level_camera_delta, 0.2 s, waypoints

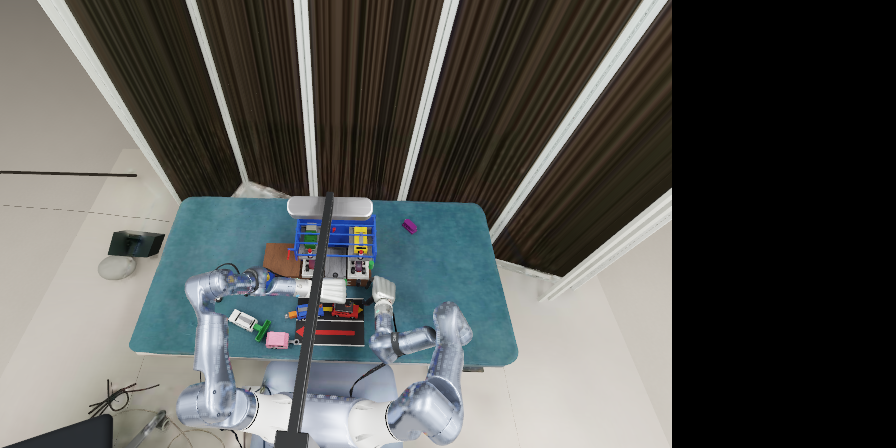R 111 1197 511, -72 67 20, 26 -1 97, 44, tips -24 93 114, -39 129 134, -34 77 77, -48 82 64, -65 80 58. L -7 1171 461, 2 100 -8, 100 -2 0, 80, tips -3 80 133, 10 148 148, 13 82 72, 32 78 72, 49 80 66. Camera 1273, 0 82 57, 100 0 0

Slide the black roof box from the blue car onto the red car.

R500500500500499500506t500500500i500500500 L512510511507518501507t500501500i500499500
